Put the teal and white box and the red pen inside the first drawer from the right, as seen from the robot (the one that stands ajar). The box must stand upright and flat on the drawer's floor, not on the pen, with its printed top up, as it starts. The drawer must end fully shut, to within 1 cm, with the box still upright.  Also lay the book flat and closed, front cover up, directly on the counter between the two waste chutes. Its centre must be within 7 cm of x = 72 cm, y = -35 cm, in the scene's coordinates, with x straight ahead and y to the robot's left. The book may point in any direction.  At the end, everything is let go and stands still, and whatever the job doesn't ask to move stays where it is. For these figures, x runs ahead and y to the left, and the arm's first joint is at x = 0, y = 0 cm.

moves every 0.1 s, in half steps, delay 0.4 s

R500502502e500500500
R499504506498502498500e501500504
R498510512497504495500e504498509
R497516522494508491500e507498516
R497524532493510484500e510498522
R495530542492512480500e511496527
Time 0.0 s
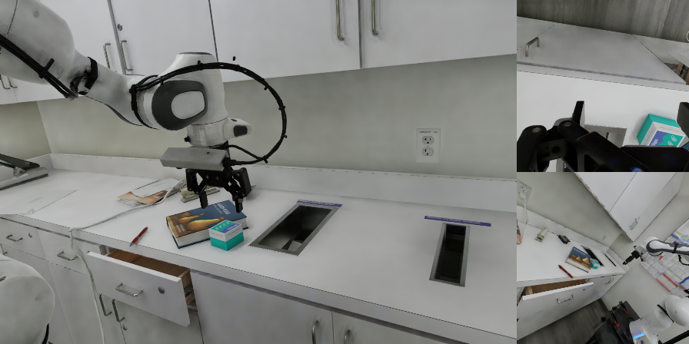C516 R474579436499599512408495539088e399482340

R489536551492514478500e511496533
R484540558495516474500e512496537
R476542566498516473500e512498539
R466544575501514474500e514498542
R454546580505512475500e511500545
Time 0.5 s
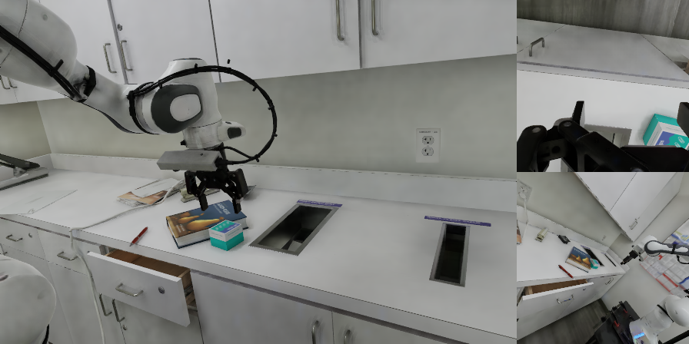C516 R472583441507599507410503544088e400482343

R445548586509510475500e510500547
R432550588513508476500e508502549
R418552589519506479500e508502551
R402554587522504484500e506504550
R388556583522502490500e504504550
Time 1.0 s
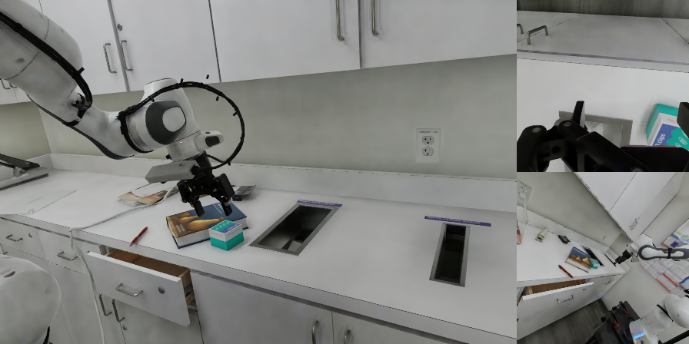C516 R466590453522597506415516550088e402482350

R377556576524500495500e502506549
R371556569523498499500e500506549
R365558557522496503500e498506547
R363556547521496507500e497508544
R366554535520496510500e498508540
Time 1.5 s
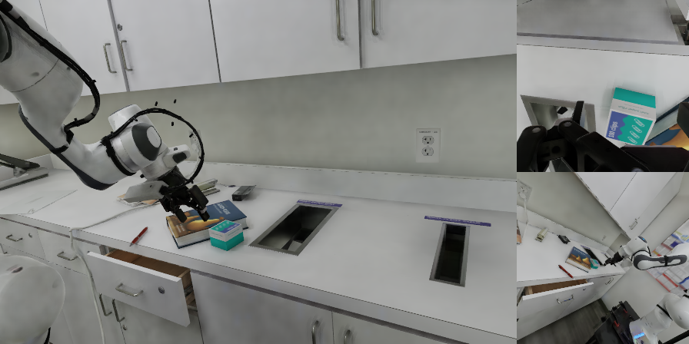C516 R448599470534593516418520554088e403482359

R370550524518496512500e496508536
R381544513516496514500e495506532
R394538508511496515500e497506526
R410532501510496512500e495506522
R431524500508498512500e497504516
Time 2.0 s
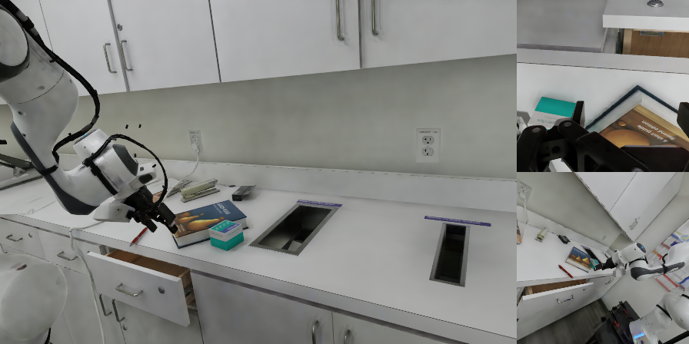C516 R422610480531591529416512554088e402483367

R453516498505498507500e498502510
R474508499503500505500e499502504
R488502498
R494500499
R496500499
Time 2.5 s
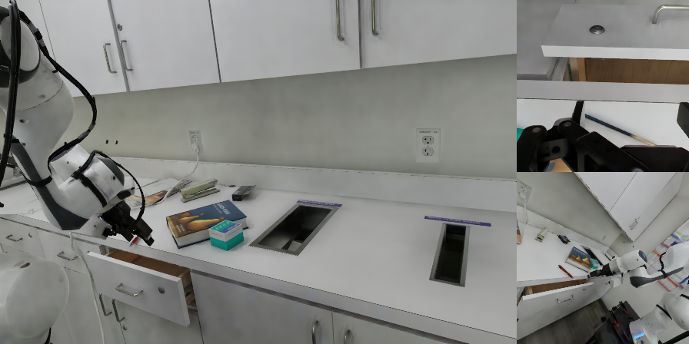C516 R403616481524591535415502552088e401484372

R496500499
R496500499
hold
hold
hold
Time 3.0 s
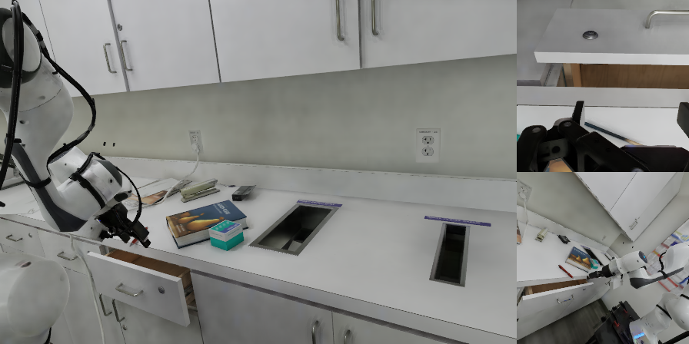C516 R401617481523591535415501552088e401485373

hold
hold
hold
R508522510
R514544519
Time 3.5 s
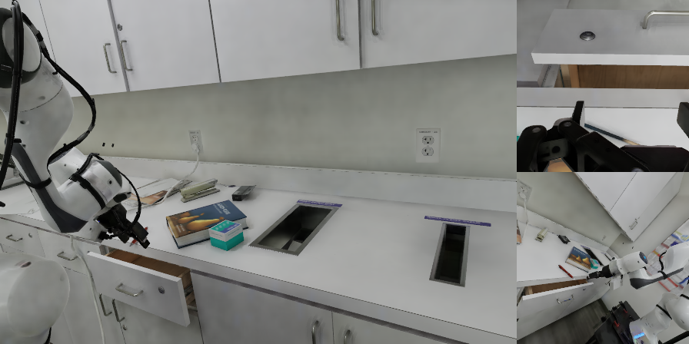C516 R401617481522591536415500552088e401485374

R520570531
R523586544
R518574543
R516576548
R515578552
R515572552
R512568550
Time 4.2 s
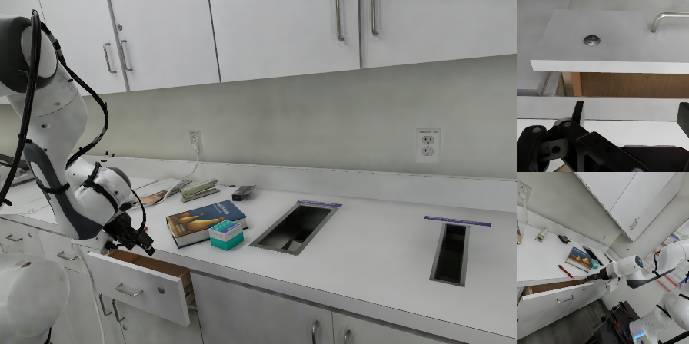C516 R403625482523590536414501552088e404487380

R508560547
R507554544
R502546537
R498542528
R488530510500500502500
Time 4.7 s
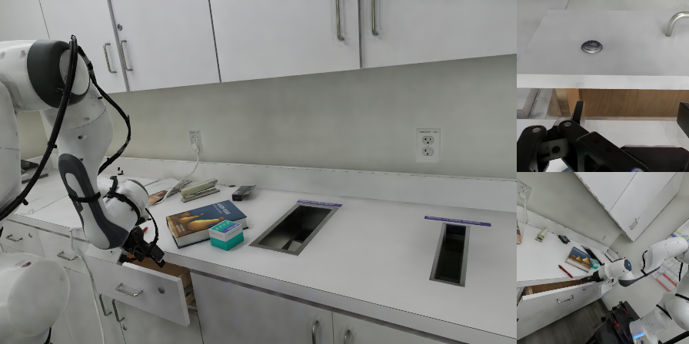C516 R407638486522591535415501552088e408494394

R479520492497500503500
R463514463491500506500
R448514436486500509500
R442514424483500511500
R432514406479500512500
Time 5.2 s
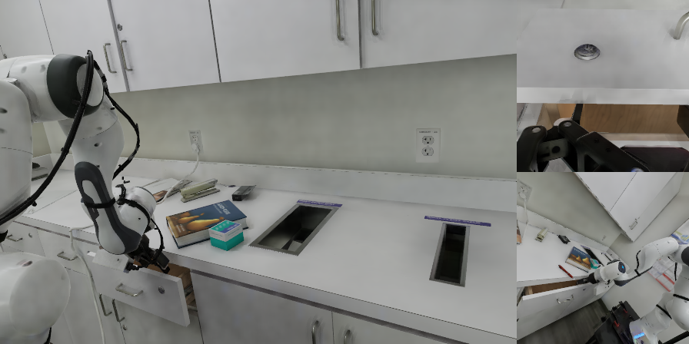C516 R408645489522591535415500552088e409499400

R428512395479498514500
R432510396479498512500
R440506397479498512500
R447504405479500510500
R457500415482500508500
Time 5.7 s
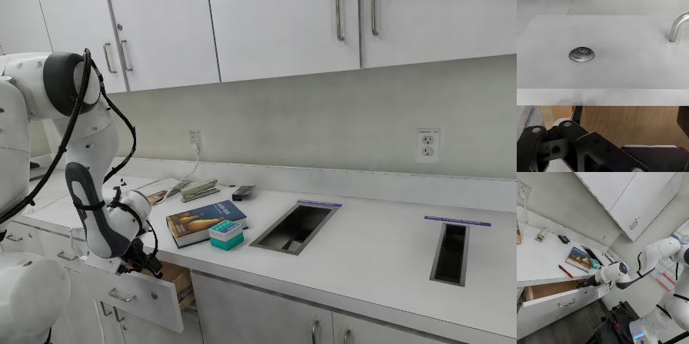C516 R402646483518594530415500552088e408498399

R464498427484498507500
R478498442489498504500
R482496451491498502500
R487496456491498502500
R488496461491500502500
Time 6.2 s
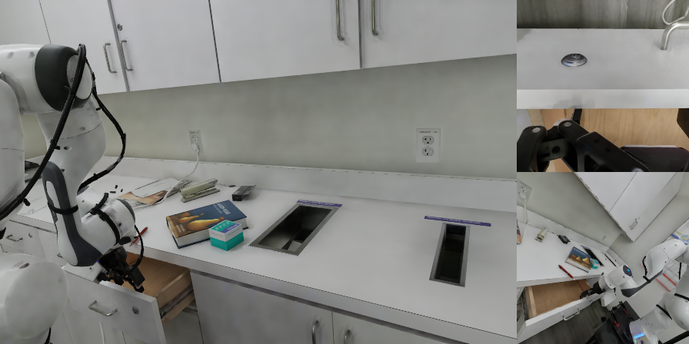C516 R392648469511597520415499552088e407495394

R489496463491500502500
R489496463492498500500
R489496463492498500500
R489496463492498500500
R493496468494500501500
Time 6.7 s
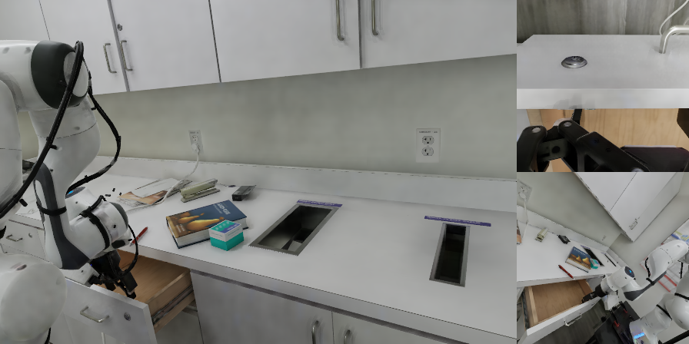C516 R389648463508598516415499552088e407493392

R496496472
R499496477
R500496480
R500496482
R500496482
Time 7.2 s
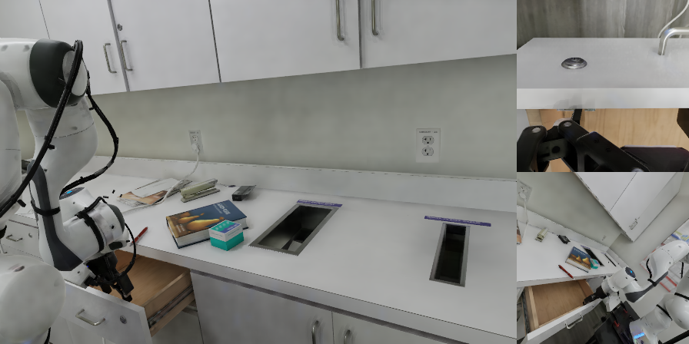C516 R387648460506599514415498552088e407493391

R502496482
R503496486
R504498491
R505498497
hold
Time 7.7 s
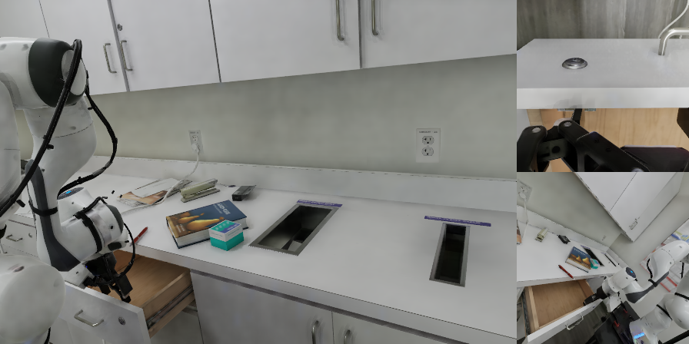C516 R386648459506599513415498552088e407492391

R503500503
R503502505
R501502504
R501502504
R501502506
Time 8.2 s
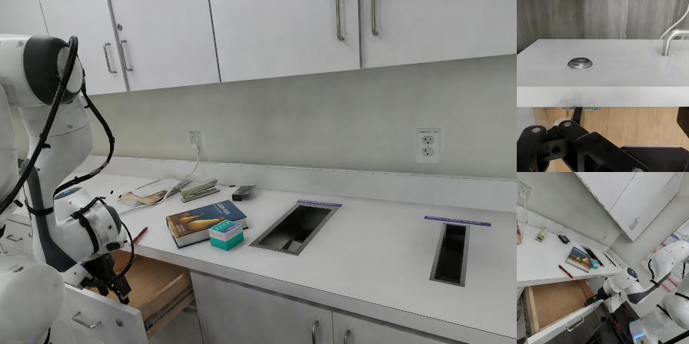C516 R387647457506599512415499552088e406491389

R499500506
R499500506
R499500506
R500476508
R500450510498498500500
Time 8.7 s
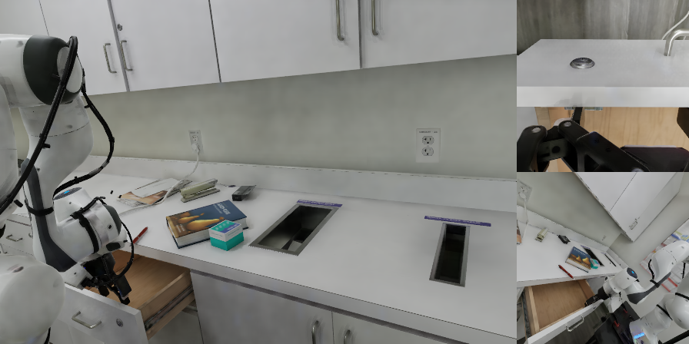C516 R387647456507599512415500552088e406491388

R505408513498496502500
R516374514
R543360517500484500500
R570358519501472496500
R591388523501462496500
R598420529501458496500
R580452529500464498500
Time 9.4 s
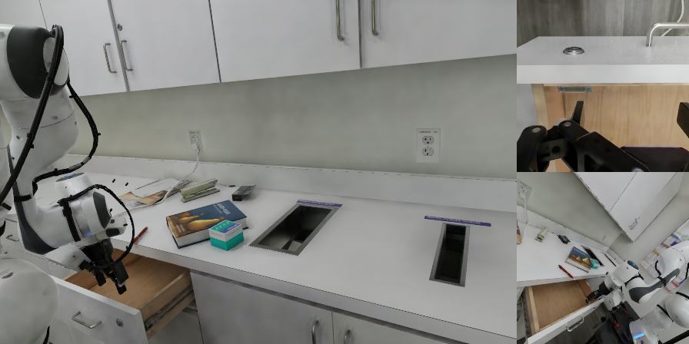C516 R385637460503600508415498552088e404488381

R578472535500464500500
R579478541498460502500
R567482539499468504500
R572482546499466504500
R576482549497462503500
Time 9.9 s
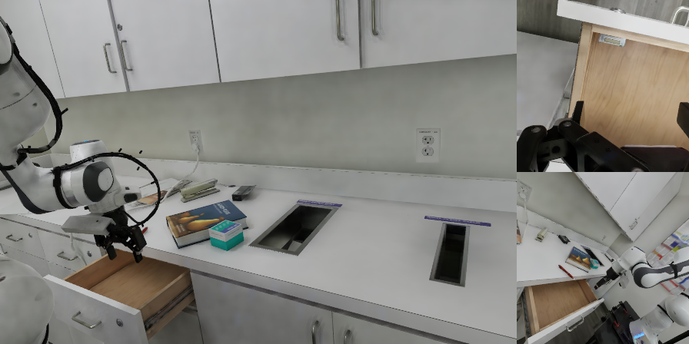C516 R399620463504600508405501532088e396483365

R564486544497466503500
R572486548497464503500
R579486552497462503500
R570488548500468502500
R577486549500466502500
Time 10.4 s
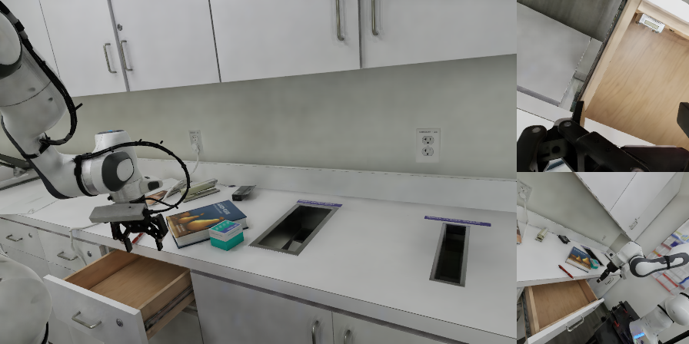C516 R413616468502600506400501508088e400483368

R583486550498460502500
R572488544498466500500
R582488548498464500500
R590488550498460500500
R581490544498466498500
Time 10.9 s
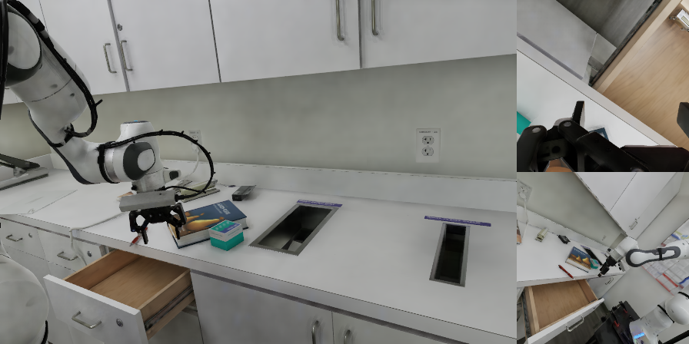C516 R423613473499600505401500488088e405484371

R588490547498464498500
R592490548498460498500
R581492544498466498500
R588490545498466498500
R592490546498462498500
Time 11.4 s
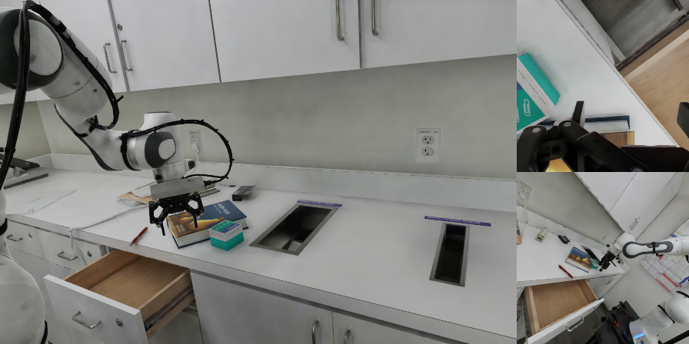C516 R435609478498600503406499466088e410486376

R583492542498466498500
R581494542498470498500
R576496539499472496500
R570498535499474496500
R563500532499478496500
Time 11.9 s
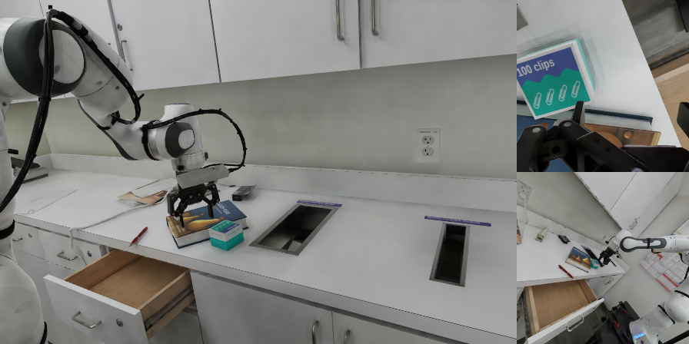C516 R448606484498600502416499445088e416489380

R557500529498482498500
R546502522498488498500
R543504521500490498500
R543504519501490496500
R543504517501490496500
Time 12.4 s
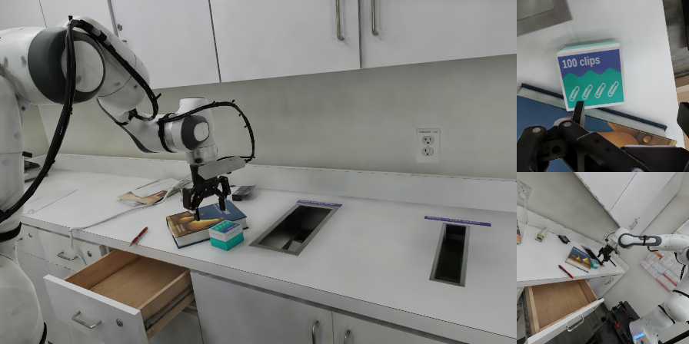C516 R457604488498600500427499432088e421492384

R545502518499490496500
R545502518499490496500
R542504515501492496500
R536506514501494496500
R532508511
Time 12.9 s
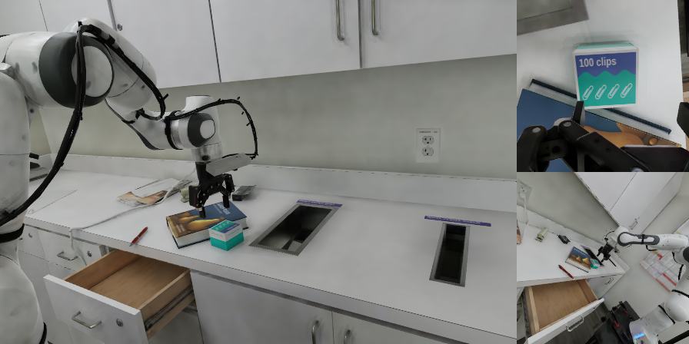C516 R460603490498600500431499428088e423493385

R529508510
R527508508
R527506508
R523506507
R517506508
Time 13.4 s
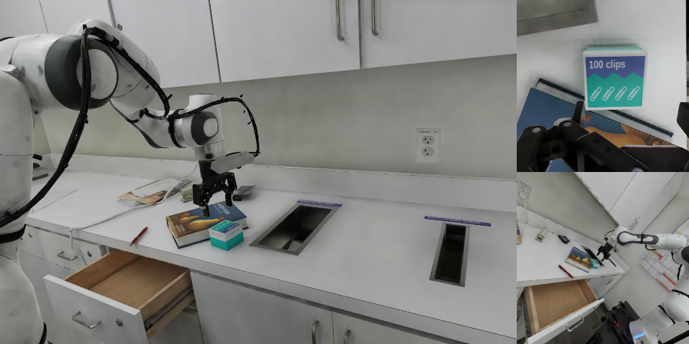C516 R462603491498600500434499425088e425494386

R509504506
R501502504
hold
R498498500
R496496499
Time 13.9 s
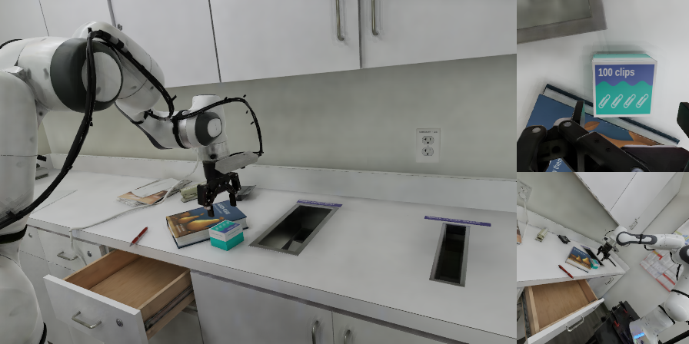C516 R465604492500600499434500425088e426495387

R496498499
R496498499
hold
hold
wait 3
R500516498
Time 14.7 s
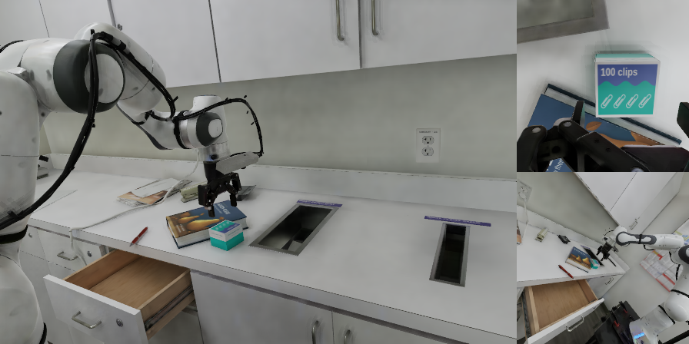C516 R465604492500600500434500425088e426495388

R499534496500498500500
R499550496
R500566498
R502572500
R503568503
R503554503
R502546502
R502538502
R500534502
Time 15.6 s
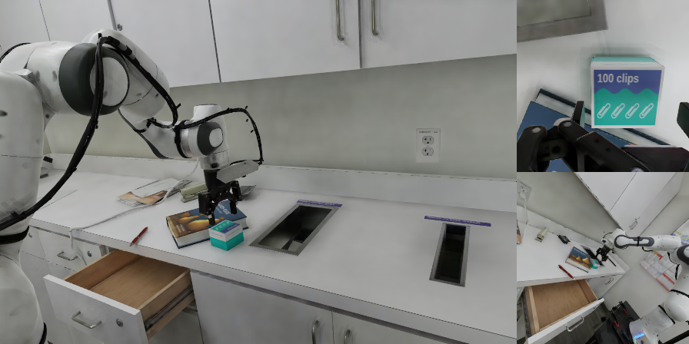C516 R465611491500600499435499424088e427496389

R500530502
R500530502
R502530502
R502532500
R502530500
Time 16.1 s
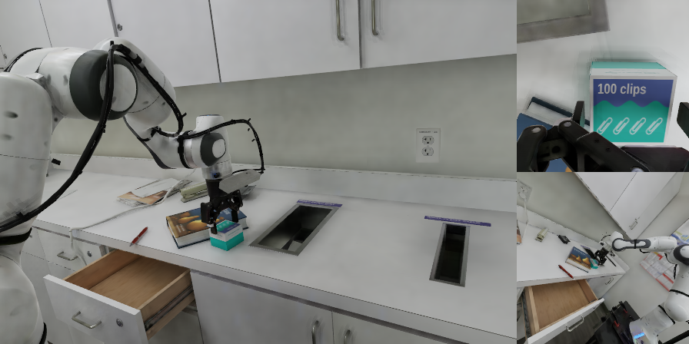C516 R465618491499600499436499423088e429499391

R500526502
R500520502
R500516502
R500512502
R502512502
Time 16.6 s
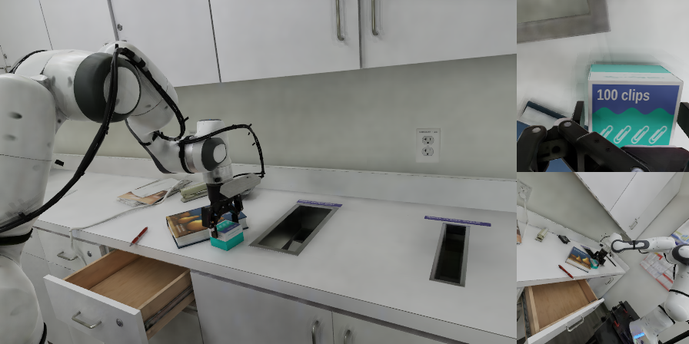C516 R465621491499600499436499423088e430499392

R500512502
R500510500
R500506500
hold
hold
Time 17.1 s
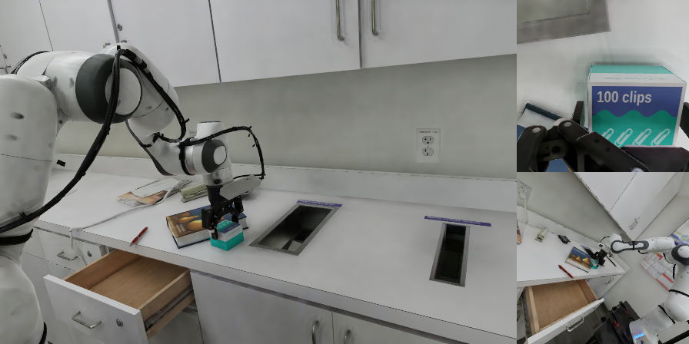C516 R465622491500600500435500424088e431500392

hold
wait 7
R500496500500498500460
R500496500500498500460
R500496500500498500460
R500498500500498500460
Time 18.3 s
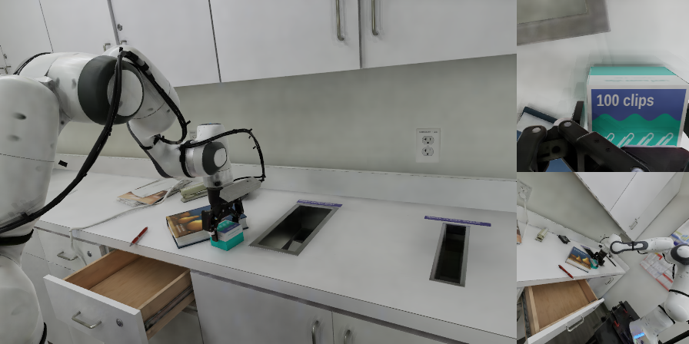C516 R465623492500600500435500424088e431500393

R500498500500498500460
R500498500500498500460
hold
hold
hold
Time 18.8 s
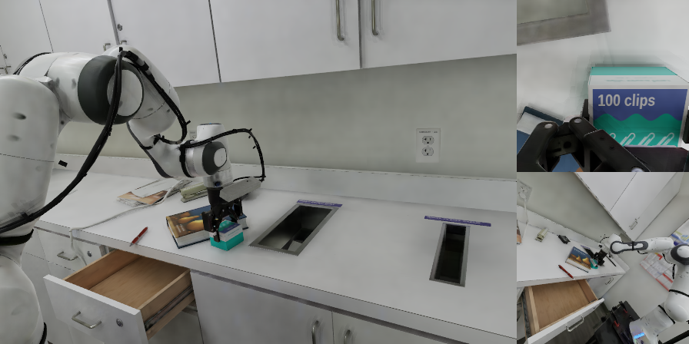C516 R465623492500600500435500424076e431500393

hold
R500478492
R499458484
R492426470
R483404454
R474404448
R470414447
R475448456
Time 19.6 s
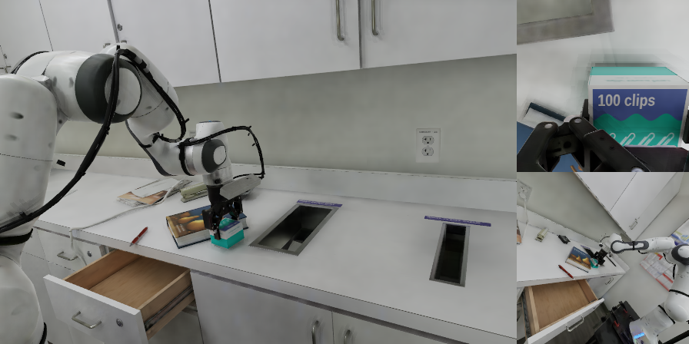C516 R466620492501600501436501423076e430499392

R480476467497502505490
R485498474497502505490
R488508481498502508490
R491508486498502508490
R492506488499502506490
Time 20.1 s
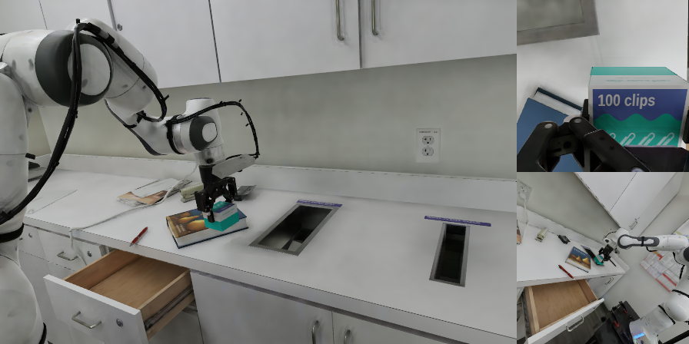C516 R464605487503600501436502423076e423492384

R494502491
R495500495
R495498497
R497496497
hold
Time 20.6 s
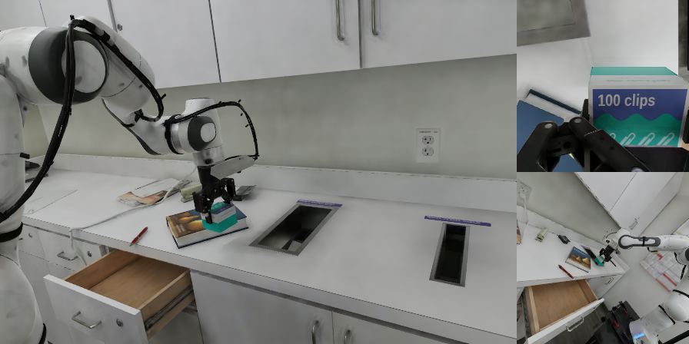C516 R463605485501600500436501423076e422491383

hold
hold
hold
hold
hold
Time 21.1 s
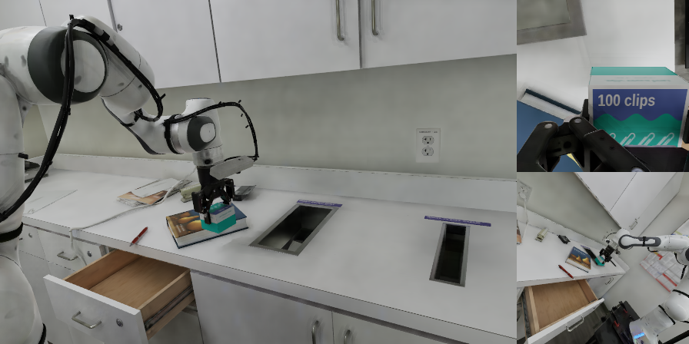C516 R462605485500600500436500424076e422491382

R476502499500508500490
R449504497500516500490
R423504496500526500490
R405504496500532498490
R398502497503536497490
R427500499503528497490
R431502500505528497490
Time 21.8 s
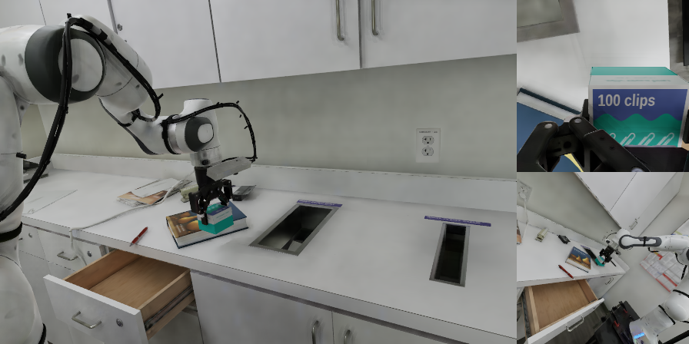C516 R458605484499600499433499426076e421491382

R430502502505532497490
R418506501505536497490
R436504505505528495490
R430502503505528495490
R425502505507530495490
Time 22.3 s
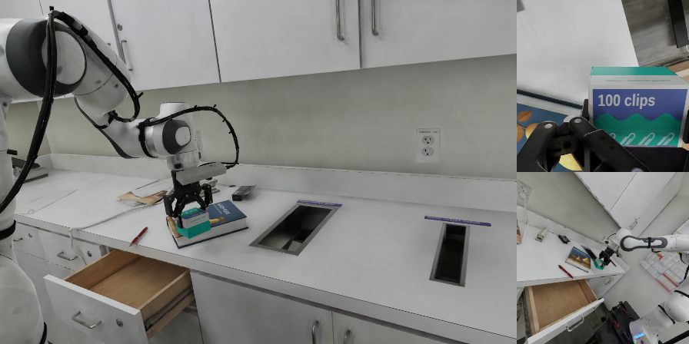C516 R442606482498600497422497438076e415488380

R413502504507534497490
R433502506507526497490
R429502505505528497490
R427502505505532497490
R413502504507536497490
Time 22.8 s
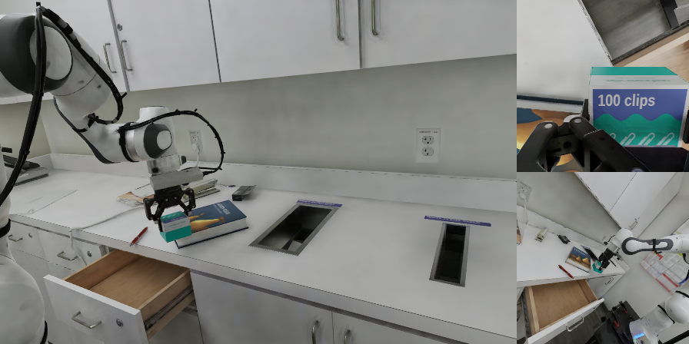C516 R426607481499600497412498453076e410487378

R431502508507526497490
R427504505507528497490
R425506507507530497490
R413510506507536497490
R433508508507528497490
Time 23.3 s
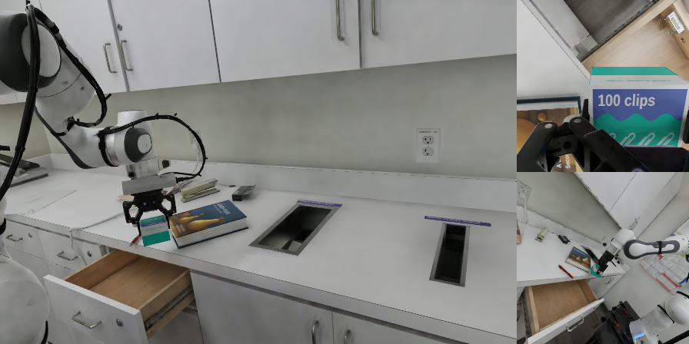C516 R414608480499600497406498467076e406486376

R437526507507526497490
R445544509507528497490
R443562510505530497490
R452582512504526499490
R463596519504522499490
